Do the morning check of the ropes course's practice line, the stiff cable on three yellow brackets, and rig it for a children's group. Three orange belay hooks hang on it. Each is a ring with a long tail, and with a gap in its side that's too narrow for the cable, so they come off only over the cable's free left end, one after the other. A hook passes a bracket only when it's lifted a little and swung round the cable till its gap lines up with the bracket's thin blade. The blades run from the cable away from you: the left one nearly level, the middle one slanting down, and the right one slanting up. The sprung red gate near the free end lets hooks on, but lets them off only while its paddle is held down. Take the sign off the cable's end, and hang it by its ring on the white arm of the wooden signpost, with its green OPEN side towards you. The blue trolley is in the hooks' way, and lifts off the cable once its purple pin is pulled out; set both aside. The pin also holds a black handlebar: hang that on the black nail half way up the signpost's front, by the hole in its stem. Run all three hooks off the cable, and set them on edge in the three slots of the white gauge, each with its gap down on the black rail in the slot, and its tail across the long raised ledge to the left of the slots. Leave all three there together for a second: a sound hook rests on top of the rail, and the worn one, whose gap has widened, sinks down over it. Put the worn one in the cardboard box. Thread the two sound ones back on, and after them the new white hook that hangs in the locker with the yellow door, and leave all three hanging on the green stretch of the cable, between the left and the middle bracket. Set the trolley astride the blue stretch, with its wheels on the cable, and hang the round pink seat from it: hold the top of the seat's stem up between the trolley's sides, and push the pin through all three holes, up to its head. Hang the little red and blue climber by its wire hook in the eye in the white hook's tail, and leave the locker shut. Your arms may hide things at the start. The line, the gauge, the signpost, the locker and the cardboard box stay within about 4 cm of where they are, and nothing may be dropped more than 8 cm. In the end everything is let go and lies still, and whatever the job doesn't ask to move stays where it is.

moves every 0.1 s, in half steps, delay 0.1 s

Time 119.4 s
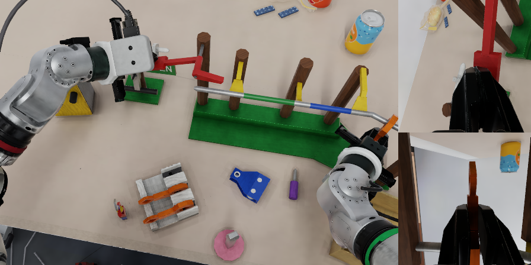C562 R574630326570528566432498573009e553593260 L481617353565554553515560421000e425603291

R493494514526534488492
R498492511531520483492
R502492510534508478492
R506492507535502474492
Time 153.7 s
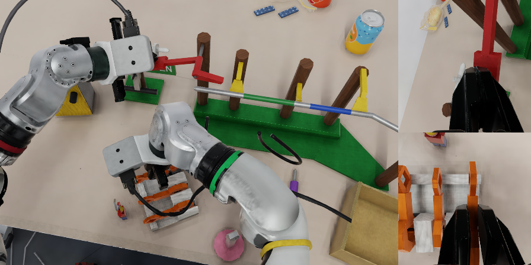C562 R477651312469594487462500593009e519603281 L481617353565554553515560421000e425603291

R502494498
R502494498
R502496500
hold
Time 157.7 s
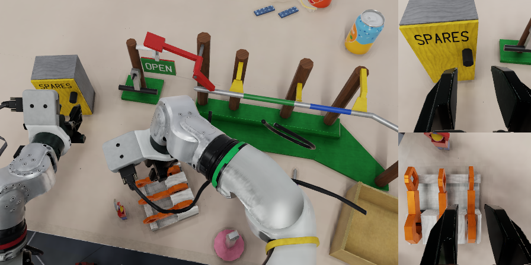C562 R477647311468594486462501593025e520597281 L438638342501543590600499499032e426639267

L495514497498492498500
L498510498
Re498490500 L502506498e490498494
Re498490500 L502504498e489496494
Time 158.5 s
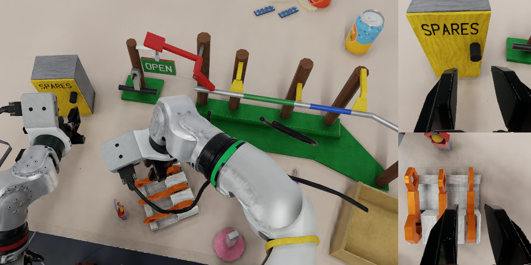C562 R477647311468594486462501593025e519596281 L437640341497544590600499503032e425639266

hold
hold
hold
hold
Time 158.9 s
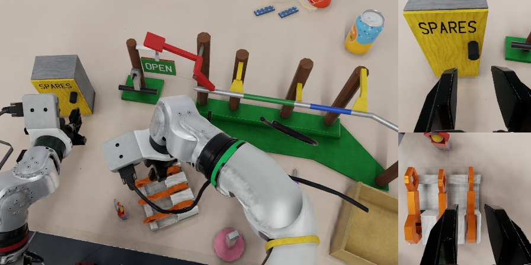C562 R477647311468594486462501593025e519596281 L437640341498544590600499503032e425639266

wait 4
R500516502
R500530502502500500500
R500538502
R498532500504500499500
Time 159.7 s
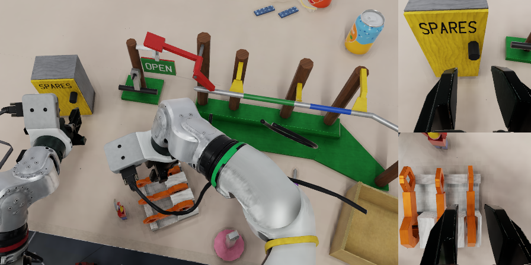C562 R477651312467594486463501593025e519598281 L437640341498544590600499503032e425639266

R498524500
R500520500
R500520498
R497520497
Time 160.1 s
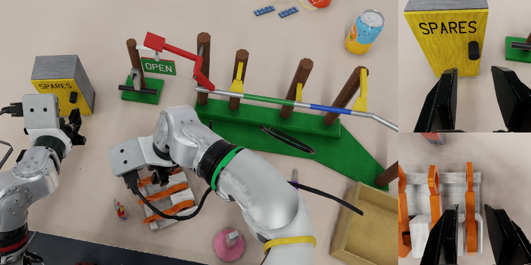C562 R477654312467594488464500593025e519600281 L437640341498544590600499503032e425639266

R500520498
R500520498
R500514498
R500510498
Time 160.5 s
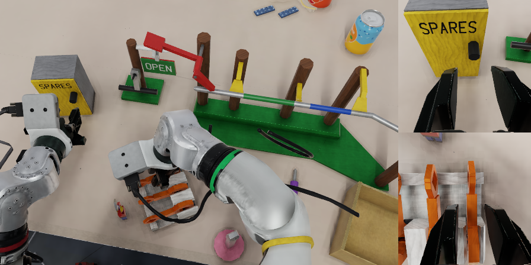C562 R477657312467594488464500593025e519601281 L437640341498544590600499503032e425639266

R500506498
R500504498
R498504498
R498504498
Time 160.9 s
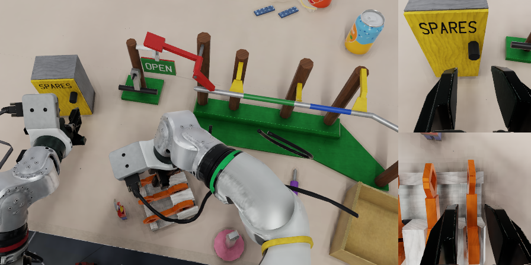C562 R477657312467594488463499593025e519601281 L437640341498544590600499503032e425639266

hold
hold
hold
hold
R500500498500498500475
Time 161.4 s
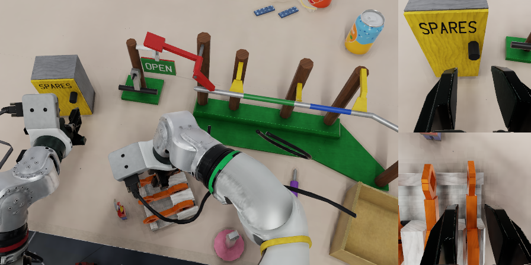C562 R477657312468594488463499593025e518602281 L437640341498544590600499503032e425639266

R500500498500498502475
R500500500500500500487
R502500500500500500492
R502500500500500500492
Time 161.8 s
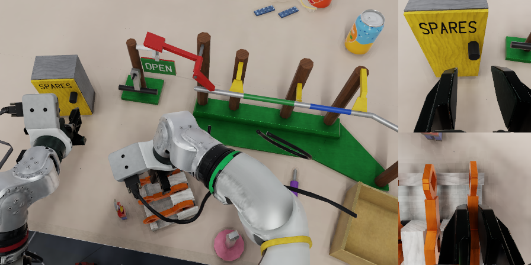C562 R477657312467594488462499593009e519601281 L437640341498544590600499503032e425639266

R500500500500500500492
R500480500
R500460500
R501440504507496496492
R502428508513490493492
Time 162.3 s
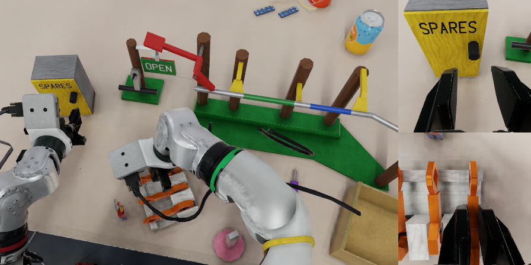C562 R478652313469595489462498593009e519598281 L437640341498544590600499503032e425639266

R505444511519484486492
R507460515524480480492
R513478520529478475492
R515482521531476473492
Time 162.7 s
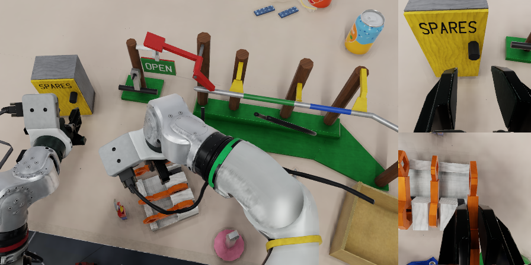C562 R478644314480598499452491587009e519591281 L437640341498544590600499503032e425639266

R515486521531476473492
R513486522531474475492
R513486522531474475492
R511484524533476474492
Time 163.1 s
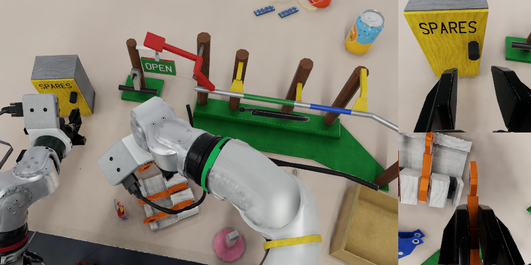C562 R481641318496599516436485575009e517587280 L437640341498544590600499503032e425639266

R514484526533476474492
R513484524533476474492
R513484524533476474492
R516482525533478474492
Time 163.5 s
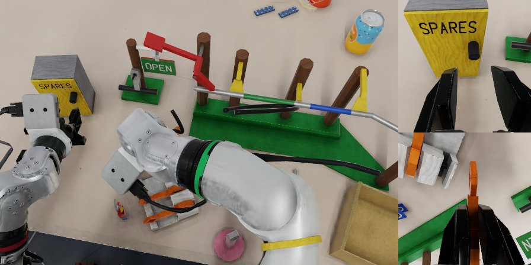C562 R482639321505594532424483563009e516584280 L437640341498544590600499503032e425639266

R516482527533478474492
R516482527533478474492
R514482528533478474492
R514482526533476474492
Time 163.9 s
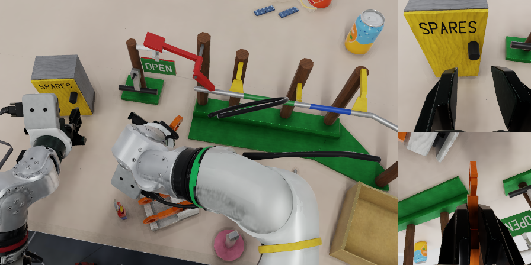C562 R484637324513586550414485549009e515581279 L437640341498544590600499503032e425639266

R512482526533476472492
R514480526533476472492
R515480530535478474492
R515480530535478474492e498502500
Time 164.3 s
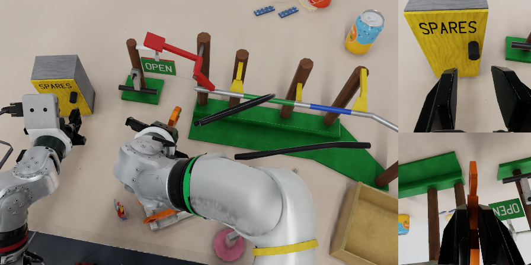C562 R486634328517571569406492532009e513580278 L437640341498544590600499503032e425639266

R516480533538480475492
R514478538538480475492
R515482542537486480492
R513486542533490484492
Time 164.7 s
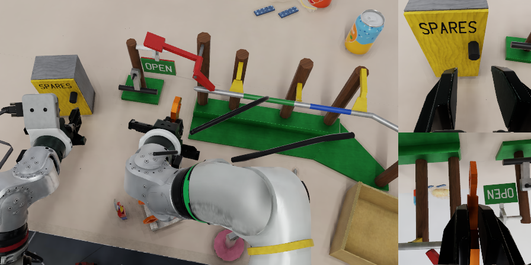C562 R488632333517554583402499520009e512581279 L437640341498544590600499503032e425639266

R515486542530496489492
R513486532523498493492
R512486528520500496492
R511488524516500497492
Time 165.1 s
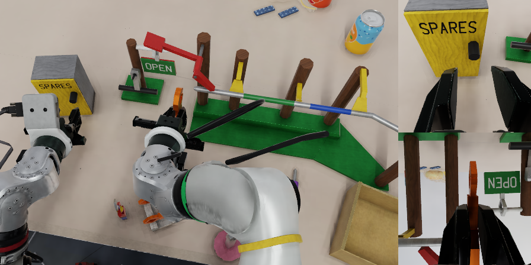C562 R489631337517544588402500519009e511583280 L437640341498544590600499503032e425639266

R513490524516500497492
R513488524516500497492
R513490522516500497492
R511488522516500497492
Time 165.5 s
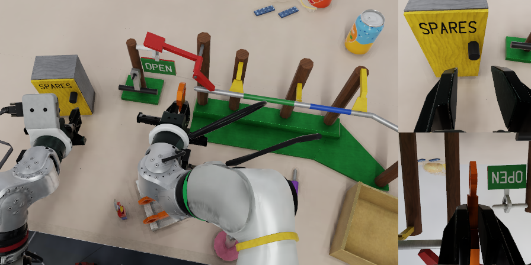C562 R490631340517538591402500519009e510585280 L437640341498544590600499503032e425639266

R510490518512500497492
R507490513507500496492
R506492509
R506492507
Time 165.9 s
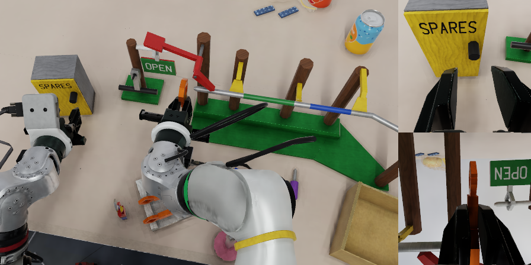C562 R491631341518535592402500519009e510587280 L437640341498544590600499503032e425639266

R503492505
R503492505
R503494505e507504503
R503494503e507504503
hold
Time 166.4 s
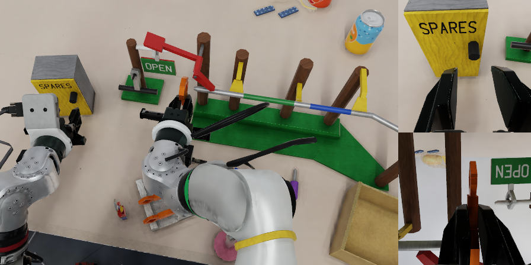C562 R492630342518533593402501518009e511587280 L437640341498544590600499503032e425639266

hold
hold
hold
R512502497
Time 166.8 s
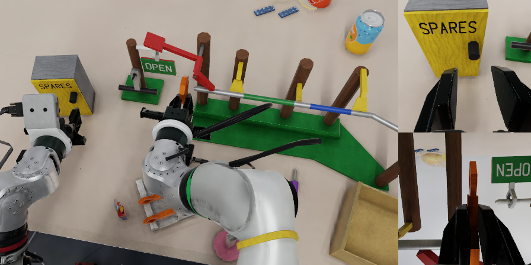C562 R492629342518533593402501518009e512587280 L437640341498544590600499503032e425639266

R523502495
R533504493
R535504492502500500492
R537504492512500499492
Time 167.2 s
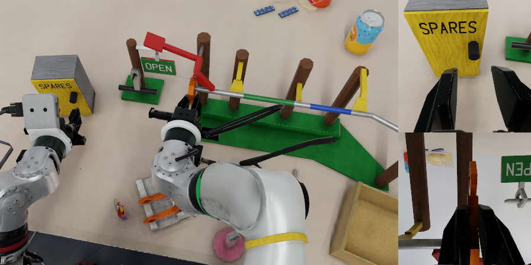C562 R497629341519533593402501519009e514587281 L437640341498544590600499503032e425639266

R541506491520500498492
R543506491523500495492e528534504
R547500492523502495492e533534503
R539504489513502495492
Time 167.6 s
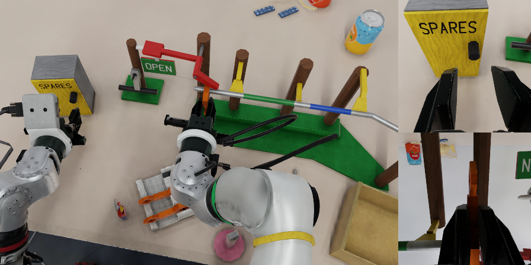C562 R503630340518520596402500518009e518589281 L437640341498544590600499503032e425639266

R533504491505502497492
R530506489
R530508489e540508493
R526508490e541512491
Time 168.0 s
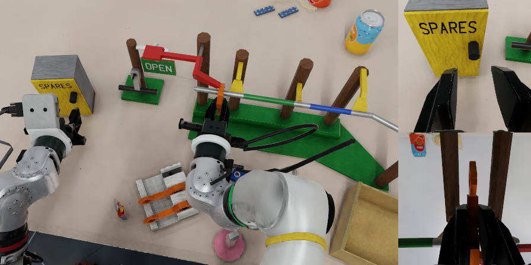C562 R510629339520517596402500521009e524592280 L437640341498544590600499503032e425639266

R517506492
R505506493
R509506494
R513508493e529510492
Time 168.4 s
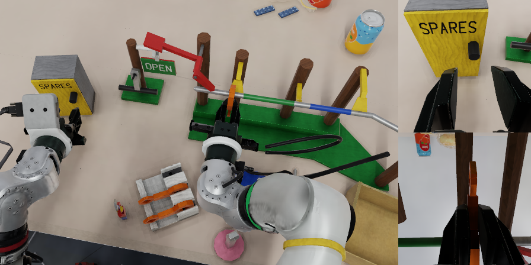C562 R512629339519517597402500519009e528592279 L437640341498544590600499503032e425639266

R517508492e534512488
R507506494
R495506495
R493506495
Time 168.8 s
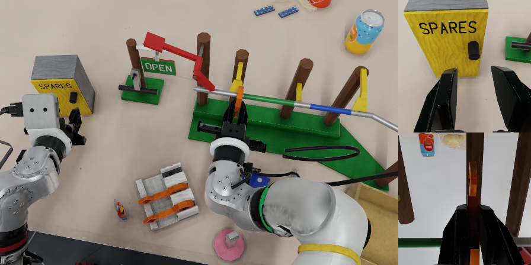C562 R515629338520517596402501520009e532593278 L437640341498544590600499503032e425639266

R493506495
R493508495
R493508497
R495506497
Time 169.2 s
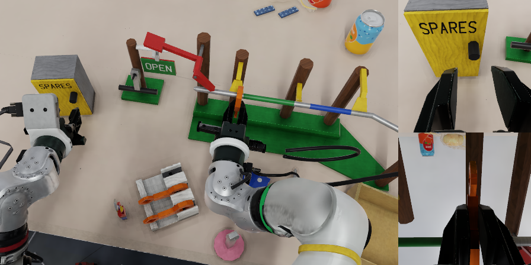C562 R515629338520517596402500520009e532593278 L437640341498544590600499503032e425639266

R495506497
R495506497
R495506497
R497506497
R495506497
R495506497
R495506497
R495506497
R496506499
R510502500
R525498501500498500492
R546500496494498501492
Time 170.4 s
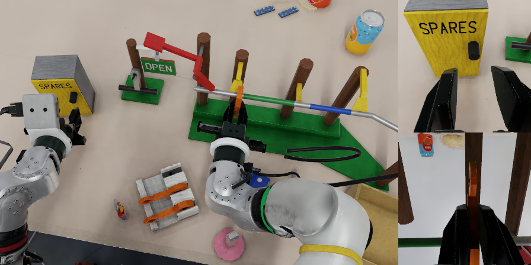C562 R517629338518518597402500518009e535592276 L437640341498544590600499503032e425639266

R561500491488502501492
R570500485478502503492e563476453
R570500483472500504492e564470445
R558504485477500505492
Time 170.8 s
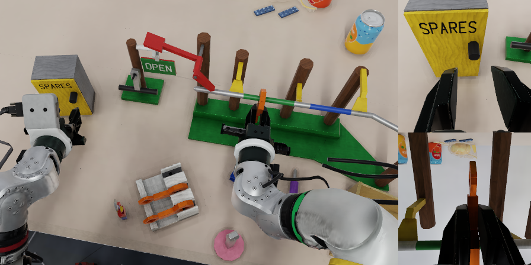C562 R529630335520528594402501521009e542590271 L437640341498544590600499503032e425639266

R539510489480498504492
R522506497491498504492
R516506497494502501492
R508502498
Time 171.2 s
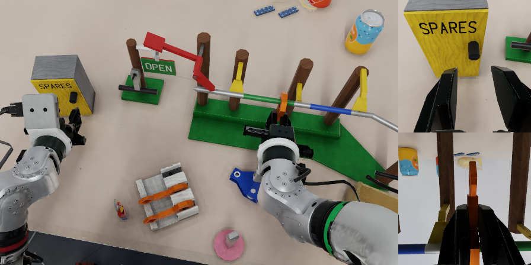C562 R533631334516535592402500518009e547587266 L437640341498544590600499503032e425639266

R508502498
R508502500498502498514
R508502500498502500512e507506494
R498492472497504503509e516498480
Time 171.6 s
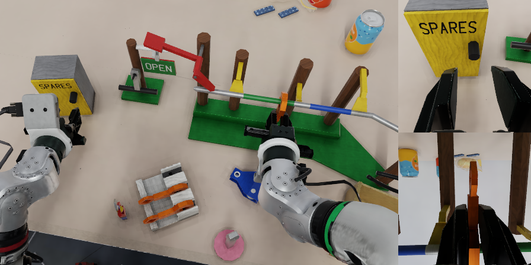C562 R534632333518538591402501519019e548586264 L437640341498544590600499503032e425639266

R485472450499504504500
R474472446
R460488456490504510500
R455504465480512519500
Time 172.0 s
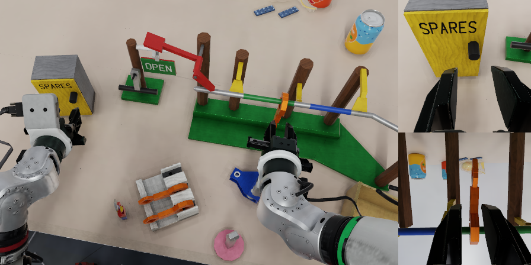C562 R531629326520541589402500522019e550585262 L437640341498544590600499503032e425639266

R449510472473518526500
R450514476471518527500
R451514480471520527500
R453514482471520527500
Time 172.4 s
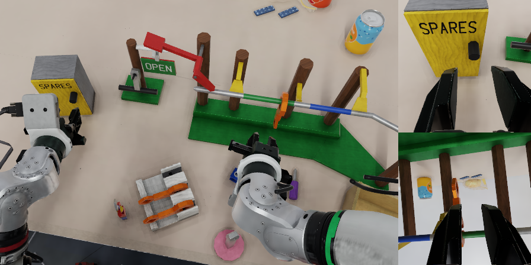C562 R522632321522561576407489535019e546583265 L437640341498544590600499503032e425639266

R451514482471520527500
R453510482473520526500
R453510484473522524500
R453510484473522526500
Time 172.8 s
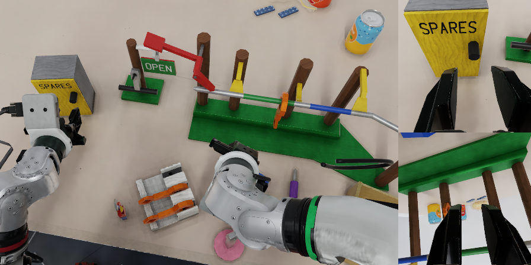C562 R514635317520576561414484548019e542584269 L437640341498544590600499503032e425639266

R453512484471522527500
R455512483471522527500
R453512484471522527500
R451512484471522527500
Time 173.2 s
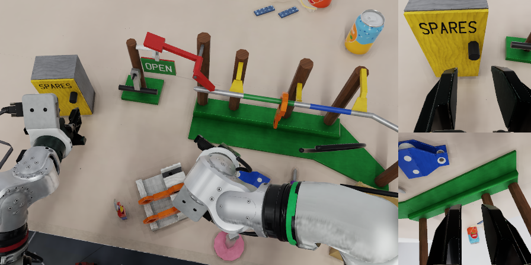C562 R507638314516587546422483560019e539585273 L437640341498544590600499503032e425639266

R451510484473522528500
R451508484473524528500
R451508484473524526505
R449508484471522527505
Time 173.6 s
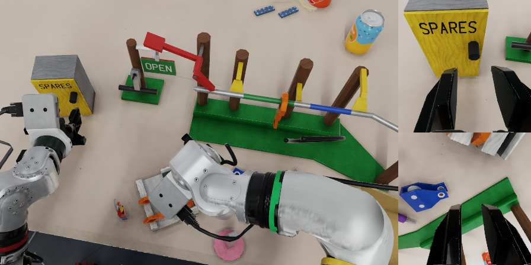C562 R498641310506596526434484573022e534589276 L437640341498544590600499503032e425639266

R451508484471522527500
R451508484471522527500
R449508484473522526500
R449508484473524526500
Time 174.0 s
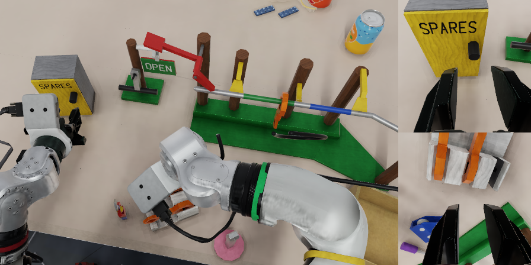C562 R491644308496599510444489582024e531593278 L437640341498544590600499503032e425639266

R454506486475522526500
R461502488477518524500e485506505
R467500491482516518500e489502505
R476498495488510513500
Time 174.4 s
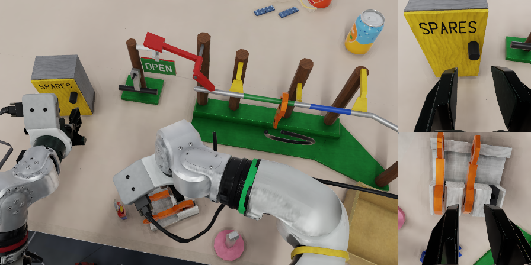C562 R485646305484599497455495589024e528596279 L437640341498544590600499503032e425639266

R481500496492508510500
R481498498492508510500
R479500496490508510500
R479500496490508512500
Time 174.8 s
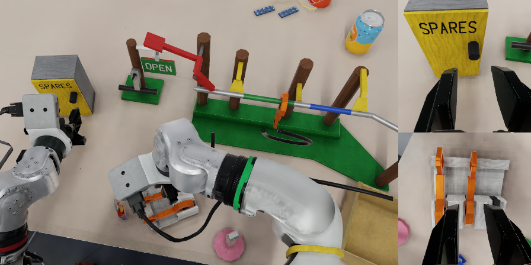C562 R482647304479598492459498591024e527597280 L437640341498544590600499503032e425639266

R480500494490508512500
R480498494492506510500
R485496497495504507500
R490494500
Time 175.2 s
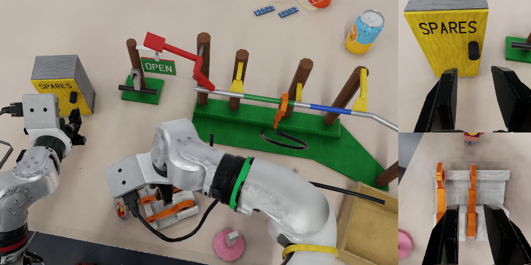C562 R480648303475596488462502592024e526598280 L437640341498544590600499503032e425639266

R494494501
R495494503
R496494501
R496494501
R496496501
